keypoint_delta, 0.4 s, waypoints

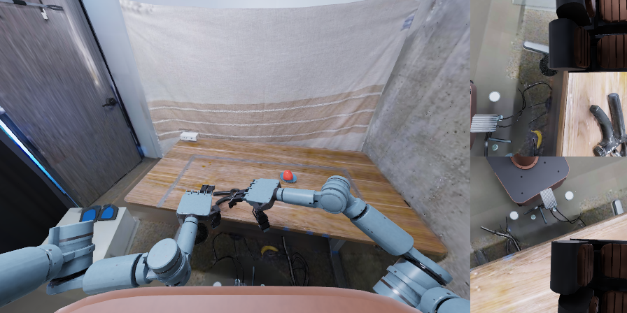R 77 536 362, 28 94 -19, 47 -31 -83, 144, tips -79 -42 124, -125 -203 92, -100 -217 86, -14 -82 61, 5 -92 53. L -113 571 401, 1 100 0, -36 1 93, 147, tips -81 47 121, -118 211 86, -93 223 81, -12 83 62, 8 92 54. Base. Camera 686, 0 58 81, 100 0 0

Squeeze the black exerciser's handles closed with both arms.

R500500500498502503502499496t500500500i499499499m500500500r500500500l500500500 L500500500501500496498500504t500500500i500499501m500500500r500500499l500500499 B520496508
